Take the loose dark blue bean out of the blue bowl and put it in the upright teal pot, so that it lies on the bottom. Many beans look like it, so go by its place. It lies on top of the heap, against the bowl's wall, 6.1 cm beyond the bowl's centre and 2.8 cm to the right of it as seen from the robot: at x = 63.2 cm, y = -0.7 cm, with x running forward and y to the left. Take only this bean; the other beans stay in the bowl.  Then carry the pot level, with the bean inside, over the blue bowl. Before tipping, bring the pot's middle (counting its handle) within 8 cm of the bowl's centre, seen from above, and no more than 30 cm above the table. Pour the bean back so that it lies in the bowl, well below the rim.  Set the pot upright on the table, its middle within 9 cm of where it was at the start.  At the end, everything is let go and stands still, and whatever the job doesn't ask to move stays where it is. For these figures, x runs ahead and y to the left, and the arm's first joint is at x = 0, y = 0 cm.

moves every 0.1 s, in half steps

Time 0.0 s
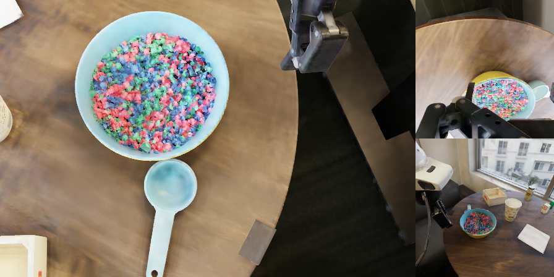C579 R521668311477596482519487403088e648586360

R478508497502504495460
R456516494505510490460
R427524492507514485460
R403530490510518480460
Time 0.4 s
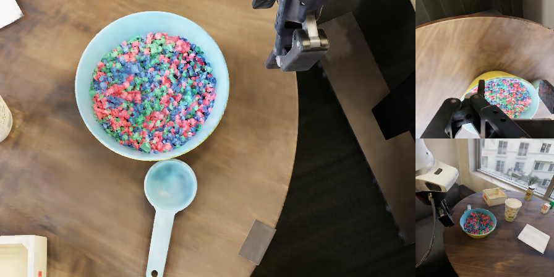C579 R517671310480597483515486402062e642584358

R389534490513520476462
R411526495510514481471
R411526493512514481480
R411524493512516479490
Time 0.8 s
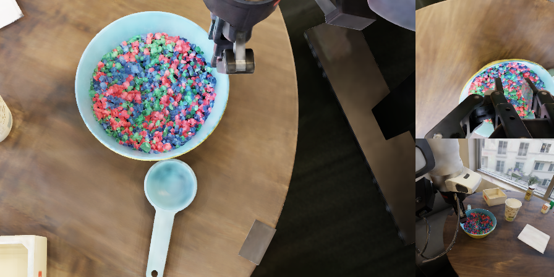C579 R505676309487598488506489401029e624581352

R402522494514518478500
R420516496511514483500
R416520496511514483500
R413524494510516481500
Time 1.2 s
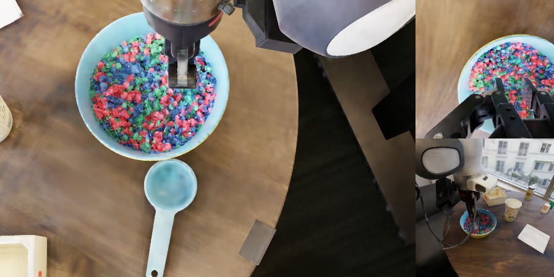C579 R495680308494600492499492400028e609582348

R409522494510516481500
R421518494509512484500
R425518497508510487500
R434516498509508488500
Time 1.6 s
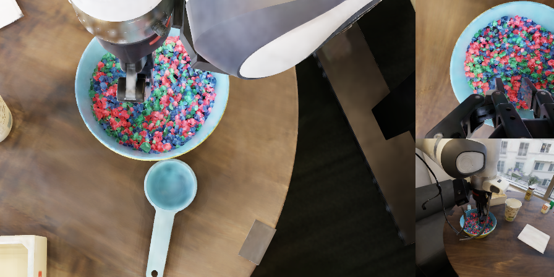C579 R485684306501600495493495400028e595586344

R440512498507508491500
R447508500507508491500
R454506501506506494500
R463502502506506494500
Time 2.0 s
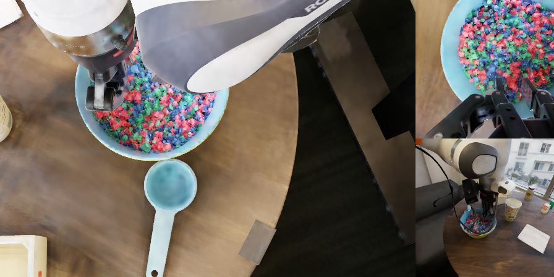C579 R478686305504600496490497401028e587589342

R468500505507504495500
R472498506507504495500
R472498506505504496500
R474498505505504496500
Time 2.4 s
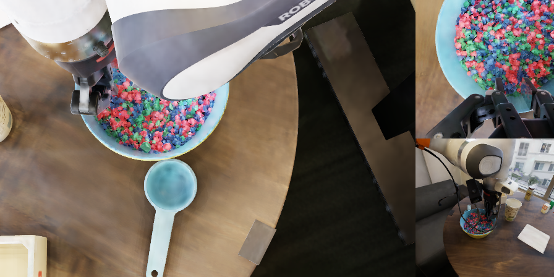C579 R475687305505600497489498401028e584591341

R474500505505504496500
R481498507505504496500
R486496507505502496500
R490494508505502496500
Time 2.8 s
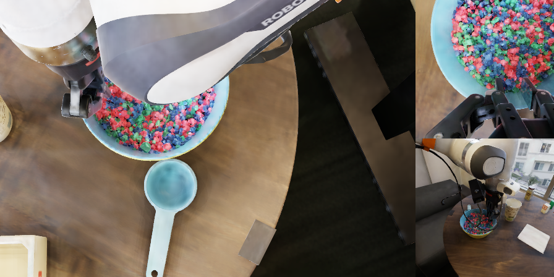C579 R473688305506600497488498401028e581592341

R493492509
R493492509
R493492509
R494492508
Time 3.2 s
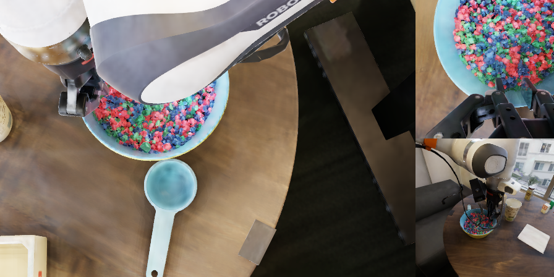C579 R473687305507600499488499401028e580593340

R495496504
hold
hold
hold
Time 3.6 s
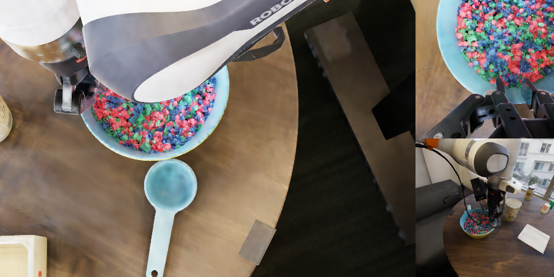C579 R472687306507600499487500401028e580593340

hold
hold
hold
hold
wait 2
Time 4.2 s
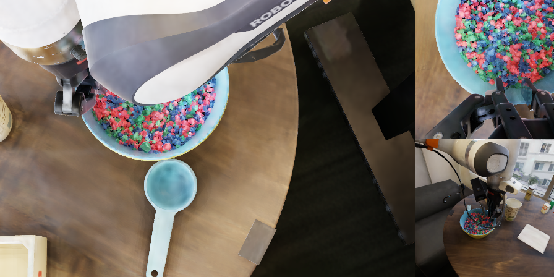C579 R472687306507600499487500401028e580593340

R504514501500500500486
R504528499500500500486
R504536499500500500488
R502542499
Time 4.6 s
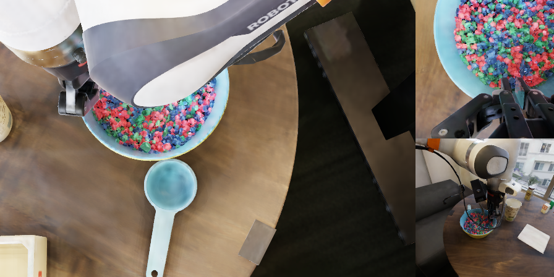C579 R473690306508600500488501401014e579594340

R497542499
R496536499
R496528499
R496524499
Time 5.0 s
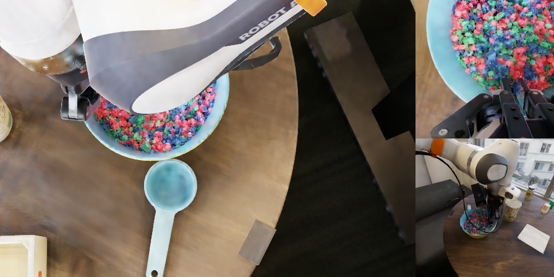C579 R473694306509600500488501401014e577595340

R497524499
R496520499
R496524501
R496530501
R496530501
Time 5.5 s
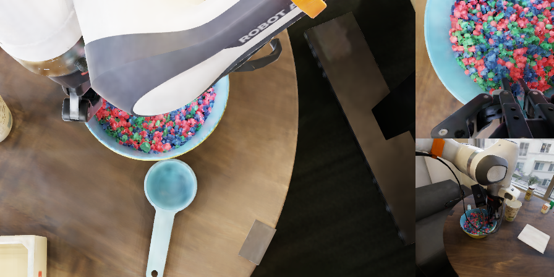C579 R473695305509600500488501401014e577595340

R496528501
R494526502
R494526502
R494524502498500505486
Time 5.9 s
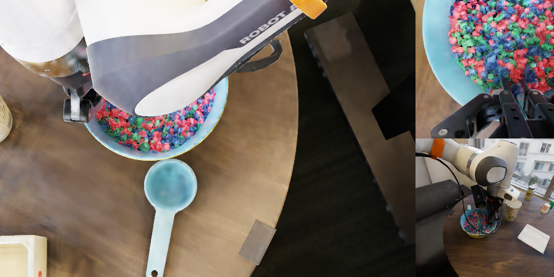C579 R473695305509600500488501401013e577595340

R494522502498500505486
R494522502499500504488
R494520502499500504495
R494520502499500504495
R494520502499500504495
R494518502
R494518502
R494518502
R494518502
R494518502
R494518502
R494518502
R494518502
R494518502
R494518502
R494518502
R494518502
R494518502
R494518502
R494518502
R494518502
R494518502
R499506503
R503492503
R505470502
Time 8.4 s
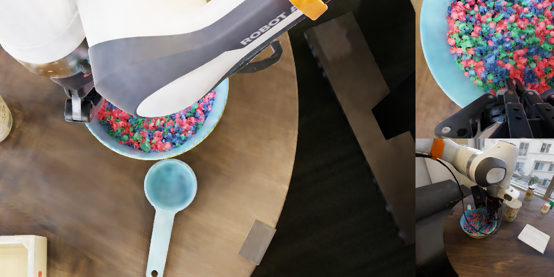C579 R473696305509600500488501401005e577595340

R507450502
R508428504501488502495
R508412504503474497495
R510402503504460494495
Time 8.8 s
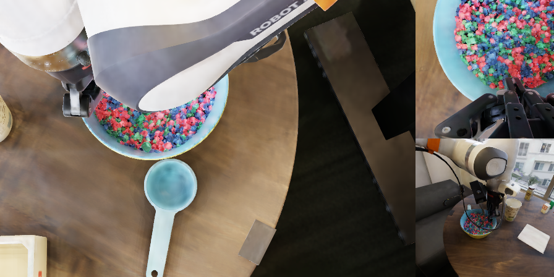C579 R473690306508600501491501400005e579594340

R507402502506450492495
R508410497505446490495
R506420494505444490495
R511442477505444490495
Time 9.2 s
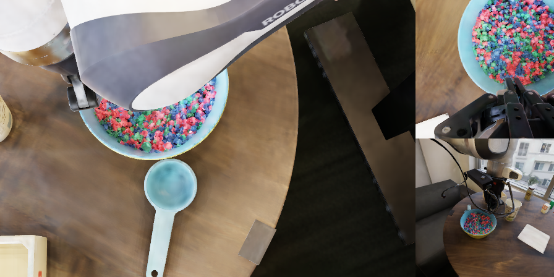C579 R475676306511599507517505402005e580593339

R513464464507442489495
R518486449507442489495
R520498442506442487495
R522504437506442487495
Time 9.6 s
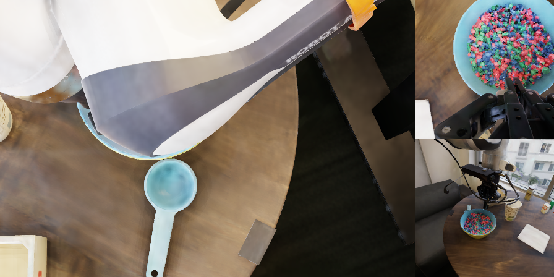C579 R478674299513598513543506410005e579595337

R523504439506442487495
R521502440507442489495
R523500439507442489495
R523500439509442488495
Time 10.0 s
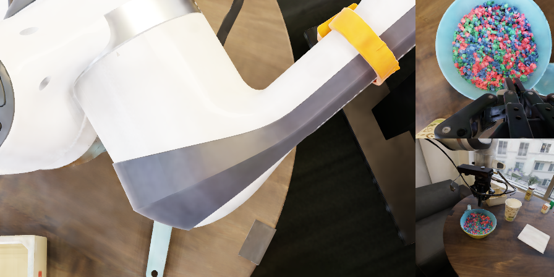C579 R482676292514597520563507423005e577596334

R523498439509442488495
R523500439506442487495
R523500439506442487495
R524502441506442487495
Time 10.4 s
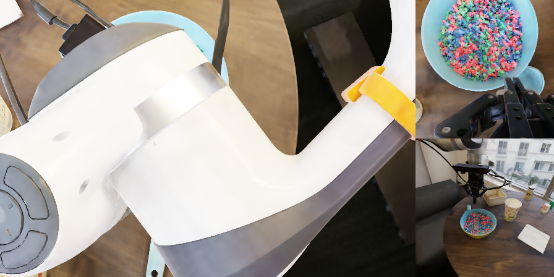C579 R486677283512596527582506443005e577598330

R524502441508442487495
R524510441508442487495
R524516441508442487495
R518530455505454490495
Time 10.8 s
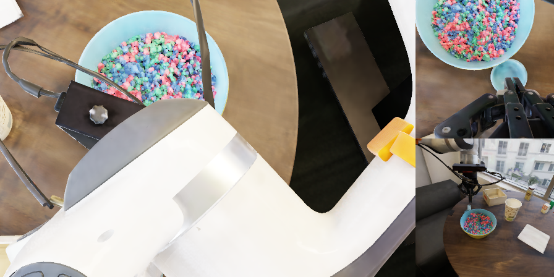C579 R490680274508594534595502470005e576600325

R512538473504466492495
R506538487502478495495
R502536495501482497495
R501530497499486498495
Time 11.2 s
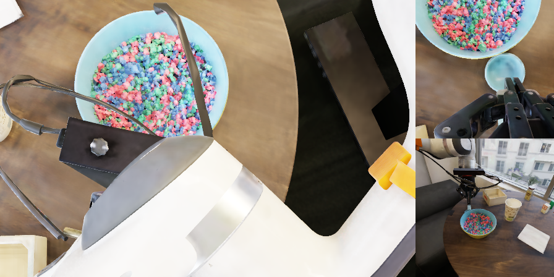C579 R492686272508592537598500479005e575601324

R502518495497488499495
R503514497498490501495
R501514497498492501495
R502516499498492501495
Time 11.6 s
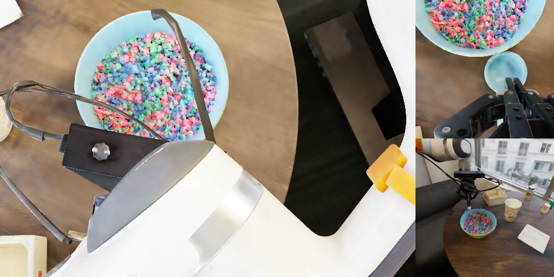C579 R492689272508592537598500481005e575602323

R502518499498494501495
R501518502498494501495
R498512501498494501495
R498506501498494501495
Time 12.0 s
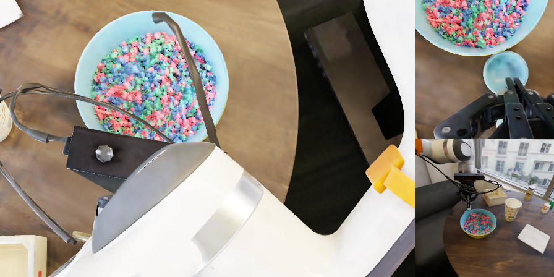C579 R492691272508592538598499481005e574602323

R497502499496494501495
R497500499496494501495
hold
hold
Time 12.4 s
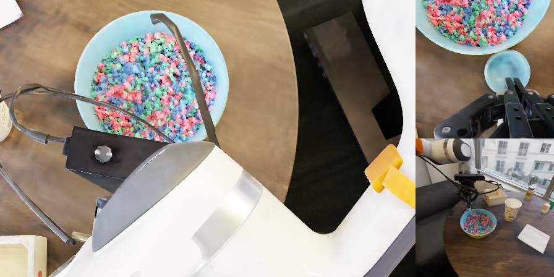C579 R492692272507593537598500482005e574602324

hold
R503496503
R505494502
R505492502
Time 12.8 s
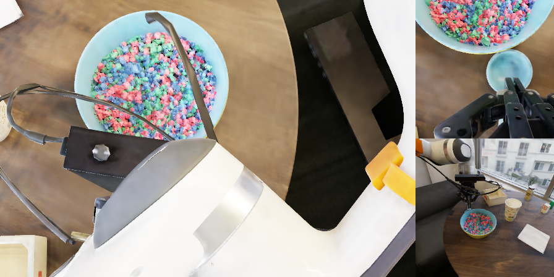C579 R491692272506593537599500484005e575601324

R506494500
R506496498
R503500497
R503502497
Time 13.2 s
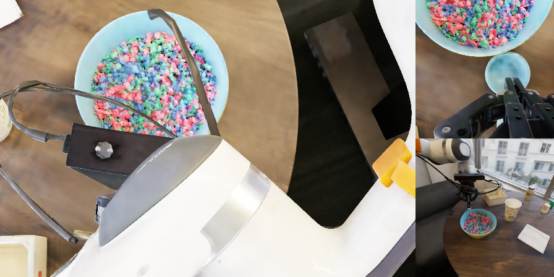C579 R492691273505593537599500485005e576600324

R501504496
R501504496
R501502496
R501502496
R500510506
R501518515499504498495
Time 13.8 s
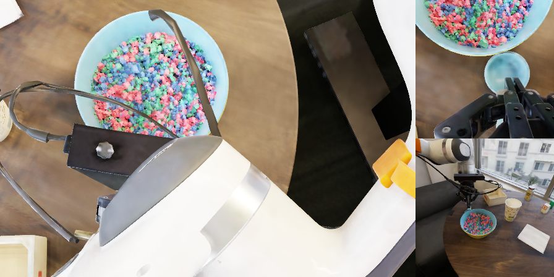C579 R492691272506593537599500484005e576600324

R501528521
R502532525
R504534522
R505534520
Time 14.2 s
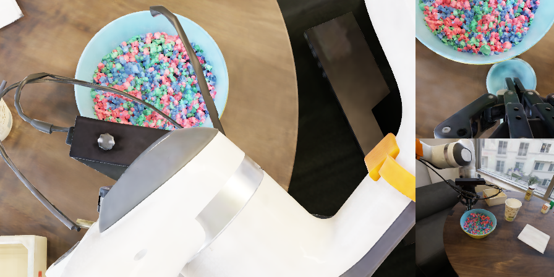C579 R492696275507593537599499483005e575601325

R504530518
R503528516
R504516511
R503508509
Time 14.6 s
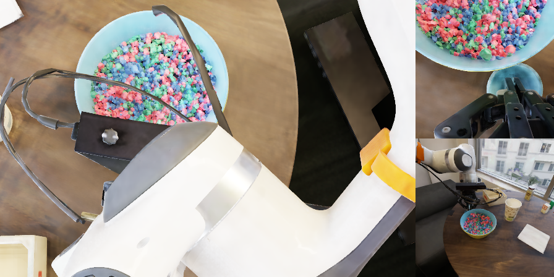C579 R492701277507593537599499483005e575601325

R502500506501502502514
R501498504501502502511
R501496504501502502510
R501496504
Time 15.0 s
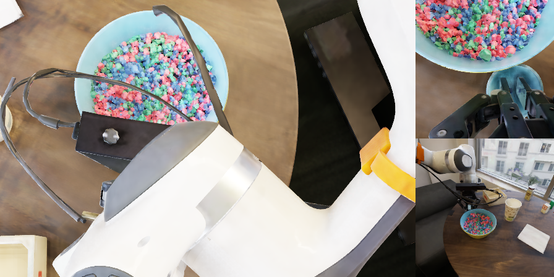C579 R493701277507593537599499483016e575600325

R501496504
R501498504
hold
hold
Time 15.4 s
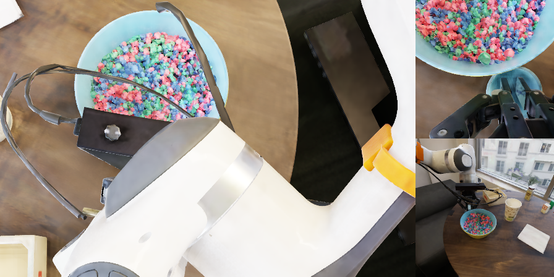C579 R493700278507593537598499482016e576600326

hold
hold
hold
hold
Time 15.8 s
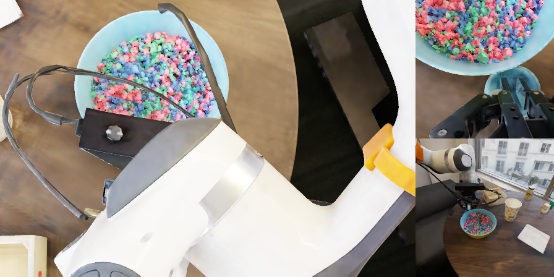C579 R493700278507593536598499482016e576600326

R494482496
R493466487
R491448474503500501519
R489436462506500500519
R490450453512500498517
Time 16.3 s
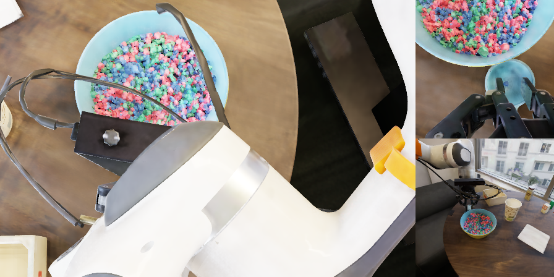C579 R492696275506593536598500483027e576600326

R488472449518500496508
R487496450517500494500
R483512453517502494500
R480516460514502493500
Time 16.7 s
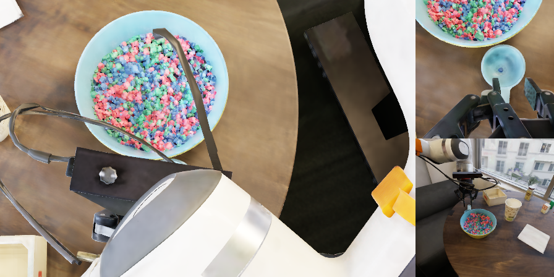C579 R493691269506591542599501483035e574604320

R481512471513502493500
R483508474511502496500
R485504476511502496500
R487504475511502496500
